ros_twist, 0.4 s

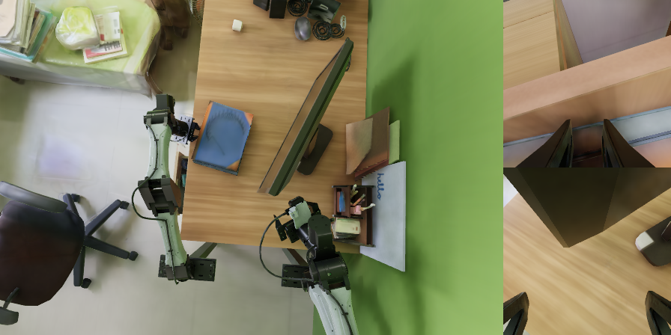R 243 -114 205, 54 42 -73, 55 -83 -7, 98. L 519 242 17, 10 -45 -89, 96 -20 21, 27. Camera 255 9 1111, 13 1 -99, 7 -100 0

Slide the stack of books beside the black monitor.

right_twist: {linear: {x: 0.000, y: 0.000, z: 0.000}, angular: {x: 0.00, y: 0.00, z: 0.00}}
right_gripper: {position: 0.098}
left_twist: {linear: {x: 0.000, y: 0.001, z: -0.001}, angular: {x: 0.00, y: 0.00, z: 0.00}}
left_gripper: {position: 0.026}
